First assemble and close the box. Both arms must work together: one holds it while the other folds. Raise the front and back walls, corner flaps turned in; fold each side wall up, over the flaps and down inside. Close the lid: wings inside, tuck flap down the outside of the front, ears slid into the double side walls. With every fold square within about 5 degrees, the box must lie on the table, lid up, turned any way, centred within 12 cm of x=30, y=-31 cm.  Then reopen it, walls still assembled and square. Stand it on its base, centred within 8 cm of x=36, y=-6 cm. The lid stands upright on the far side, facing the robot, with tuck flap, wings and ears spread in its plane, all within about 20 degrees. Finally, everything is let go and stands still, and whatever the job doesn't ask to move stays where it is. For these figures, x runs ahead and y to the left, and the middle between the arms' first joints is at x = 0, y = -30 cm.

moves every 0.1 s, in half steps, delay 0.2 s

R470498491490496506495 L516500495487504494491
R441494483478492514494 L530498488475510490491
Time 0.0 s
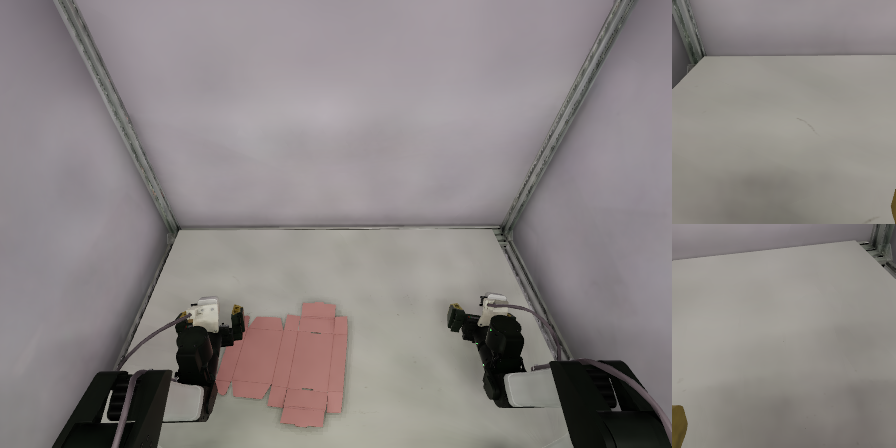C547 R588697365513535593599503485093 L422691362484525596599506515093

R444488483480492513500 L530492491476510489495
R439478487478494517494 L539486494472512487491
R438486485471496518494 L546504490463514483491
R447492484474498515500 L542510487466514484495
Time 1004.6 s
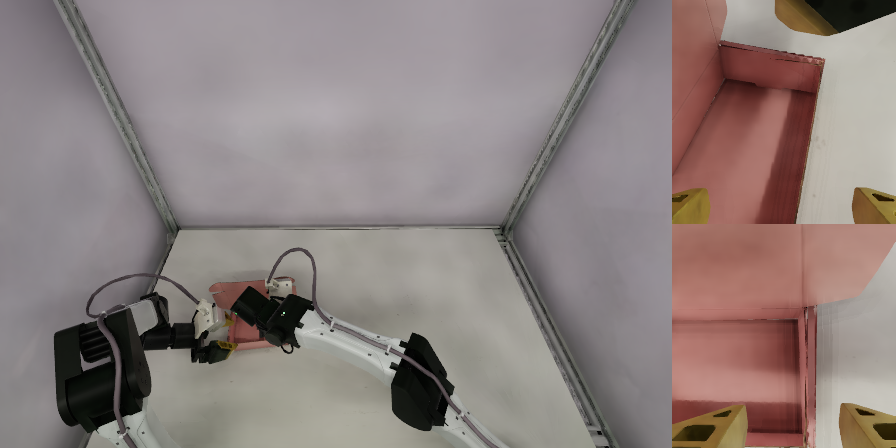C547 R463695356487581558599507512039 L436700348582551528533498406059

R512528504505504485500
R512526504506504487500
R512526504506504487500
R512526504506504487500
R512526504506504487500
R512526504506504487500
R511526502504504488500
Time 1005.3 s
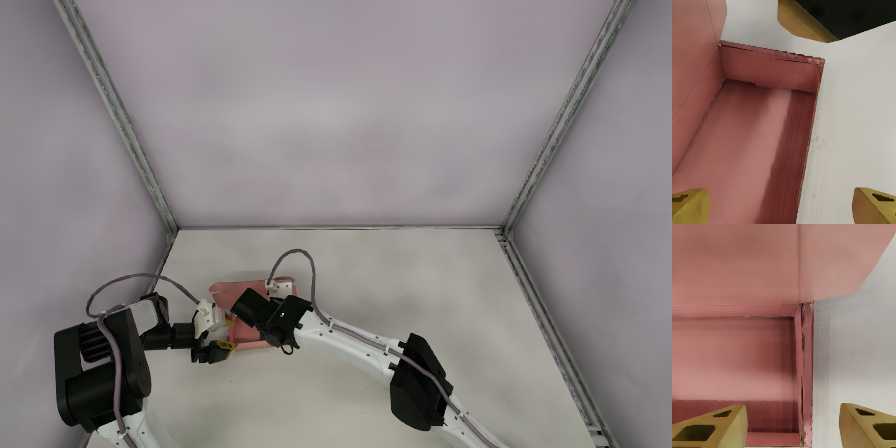C547 R464696355489581558599505512039 L436700348582551528533498406059

R508524502502504489500
R507510500500502493500
R504498502
R502490503
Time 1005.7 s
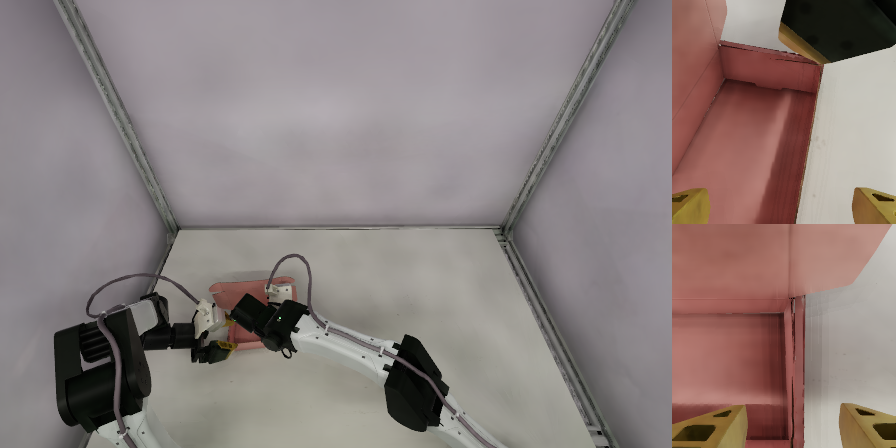C547 R464699356493580559599500511039 L436700348582551528533498406059

R502488503
R502492503
R503494501
R503494501
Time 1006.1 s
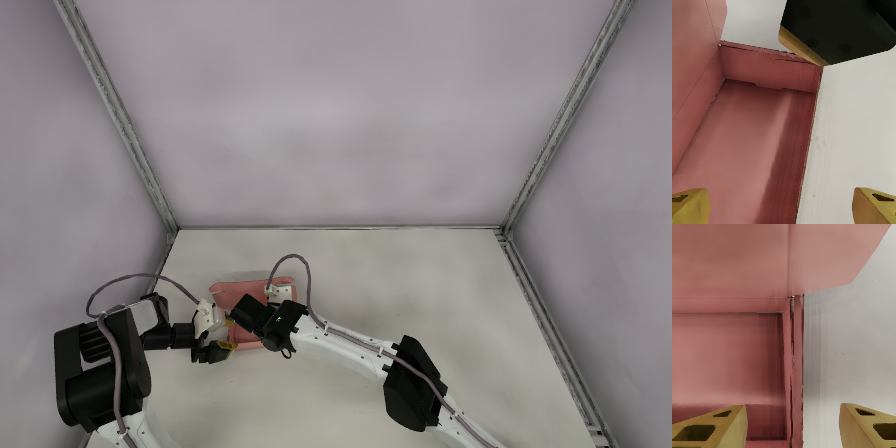C547 R465700356494580559599499511039 L436700348582551528533498406059

R502504506502502499495
R502516511502502499495
R501526516502502499494
R500534519
R500530519
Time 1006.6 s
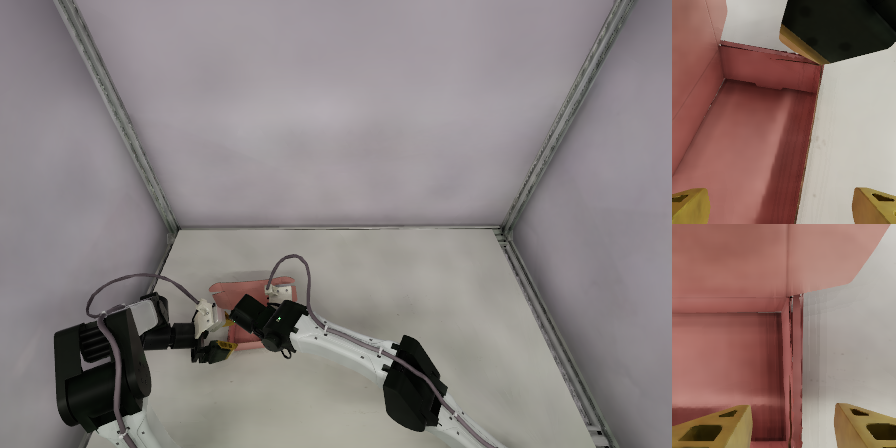C547 R465700356494580559599499511033 L436700348582551528533498406059

R503530519
R505530518
R505526516
R505528516500500500495
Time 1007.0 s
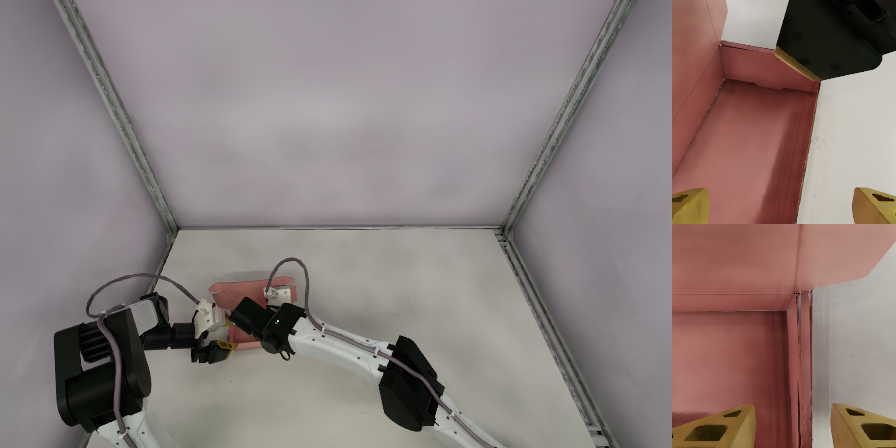C547 R464703356494580559599499511031 L436700348582551528533498406059

R505530516499500498495
R506530517
R506528517
R506526517
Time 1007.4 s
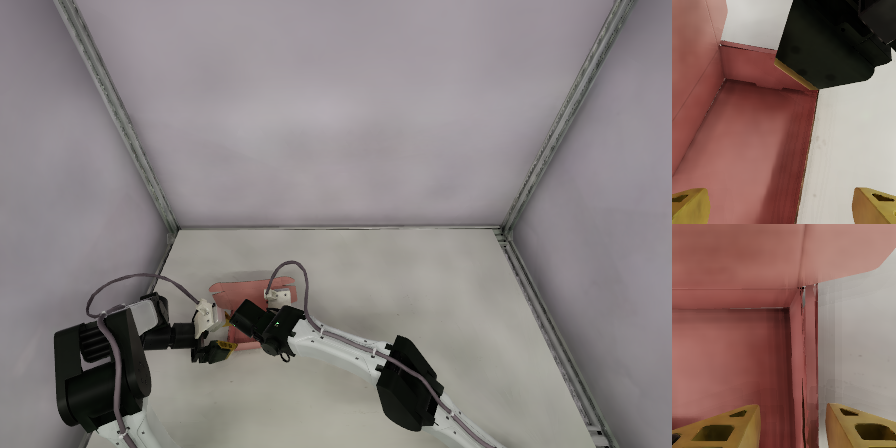C547 R463706356494580560599500511027 L436700348582551528533498406059

R506522517
R508520516
R510520515
R511518514
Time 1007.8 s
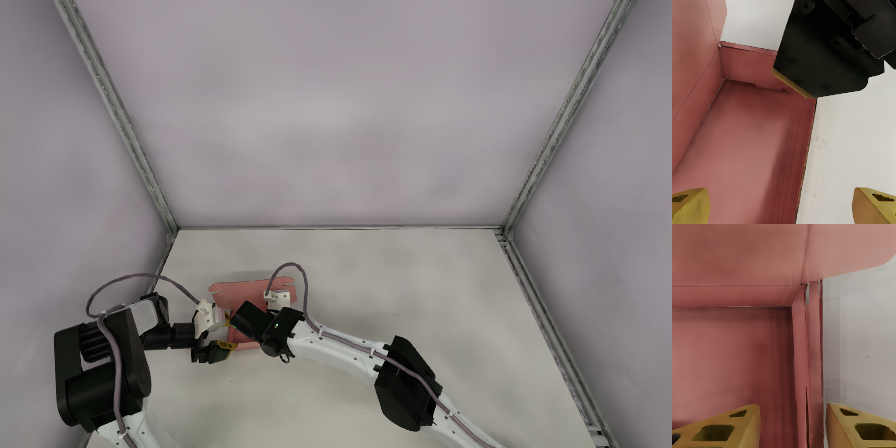C547 R463707357493580560599500511027 L436700348582551528533498406059

R511516514
R511516514
R511514514
R511514514
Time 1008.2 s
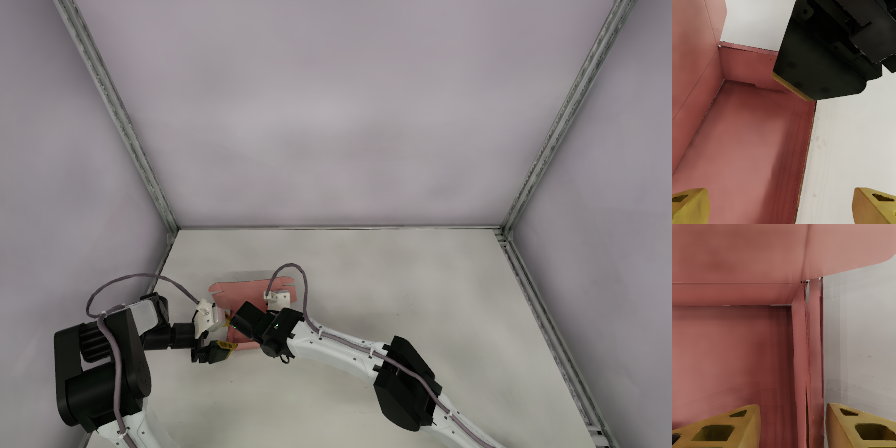C547 R463708357493580560599500511027 L436700348582551528533498406059

R511514514
R511514514
R511514514
R509512513
R506508510
R502506503
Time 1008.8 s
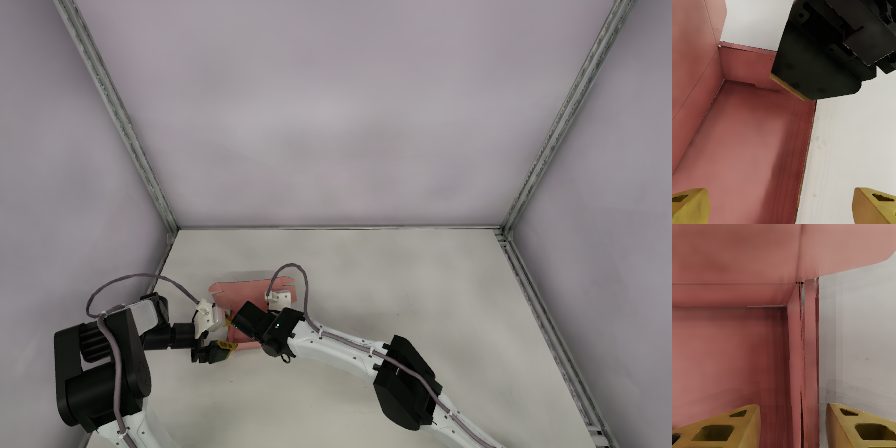C547 R463709358494580560599500511027 L436700348582551528533498406059

R499504498
R499504498
R497502499
R499504498
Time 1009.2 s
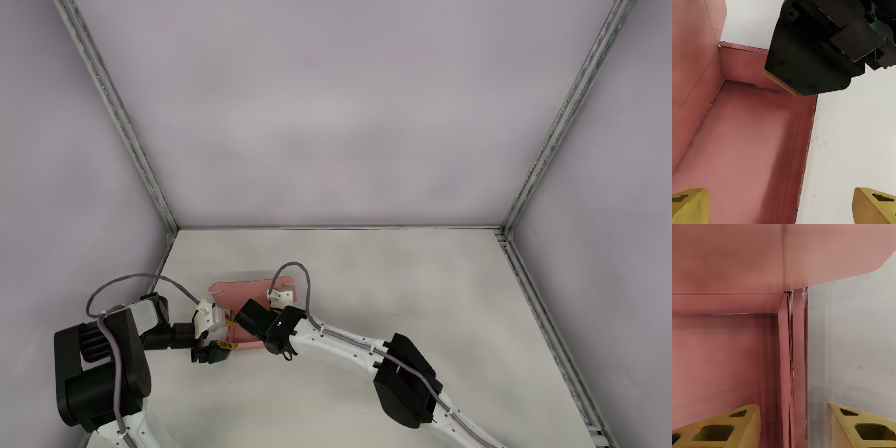C547 R464709359494580560599499511027 L436700348582551528533498406059

R499504498
R499504498
R499502498
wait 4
R498502497500500500495
R498502497500500500495
R499502498500500500495
R499502498500500500495
R499502498500500500495
R499502498500500500495
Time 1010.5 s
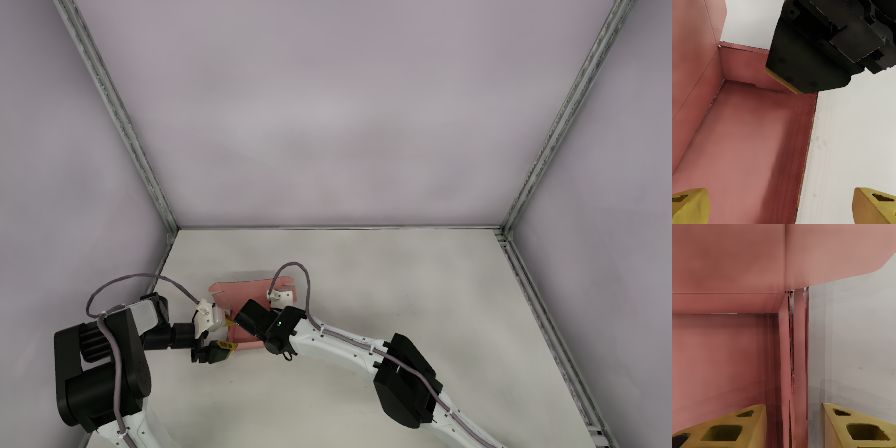C547 R464709359494580560599499511020 L436700348582551528533498406059

R499502498500500500495
R499502498500500500495
R499502498500500500495
R499502498500500500495
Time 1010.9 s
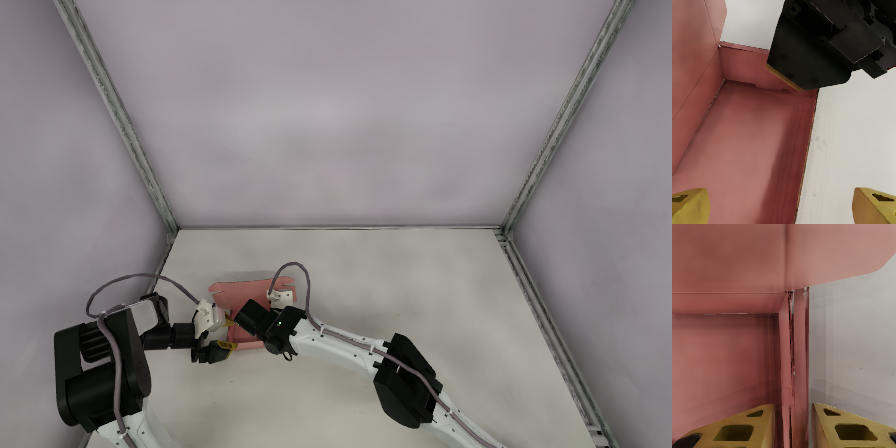C547 R464710359494580560599499511014 L436700348582551528533498406059

R499500498500500500495
R499500498500500500495
R499500498500500500495
R499502498500500500495
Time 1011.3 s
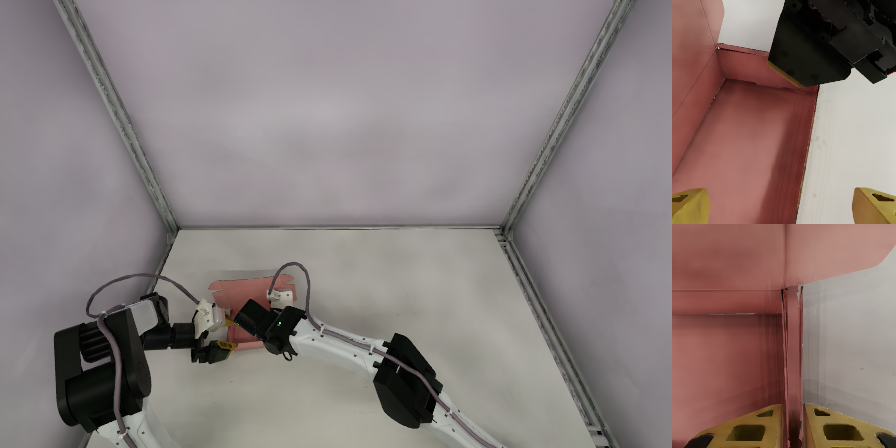C547 R464710359494580560599499511006 L436700348582551528533498406059

R499500498500500500509
hold
hold
hold
hold
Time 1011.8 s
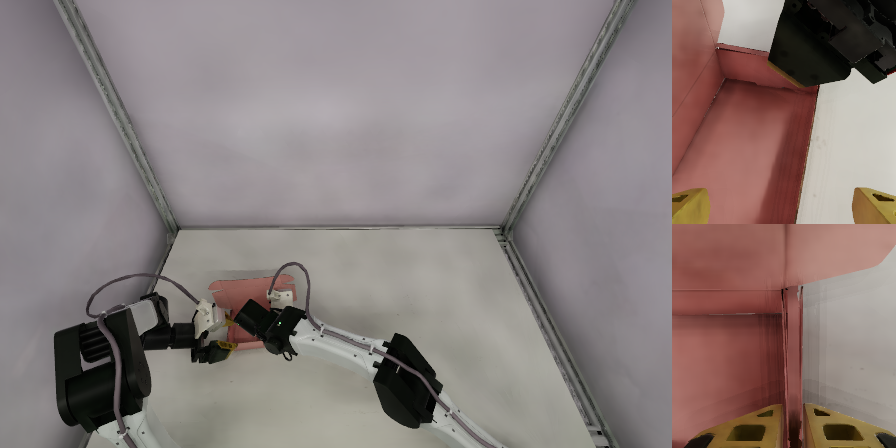C547 R464710359494580560599499511006 L436700348582551528533498406059

R499502498500500500522
R499502498500500500522
R499500498500500500513
hold
hold
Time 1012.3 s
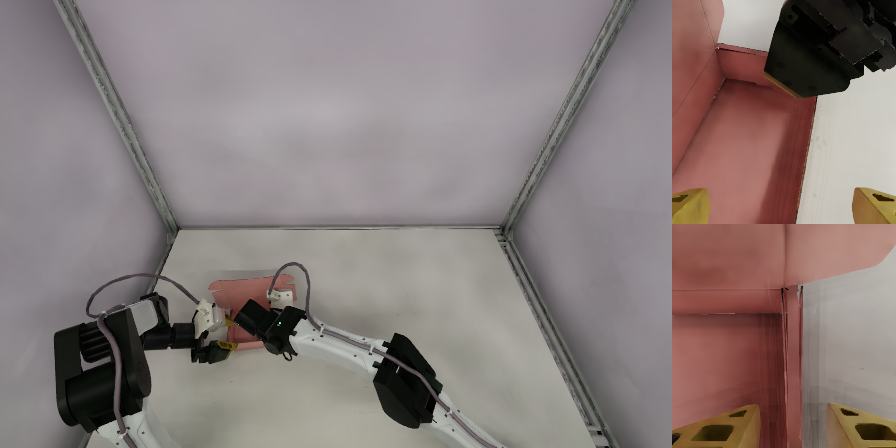C547 R464710359494580560599499511027 L436700348582551528533498406059

hold
R501490497
R501480497
R502472496
R502462496
R502450492500500500505
R501438487501500502505
R500430486
R501426480
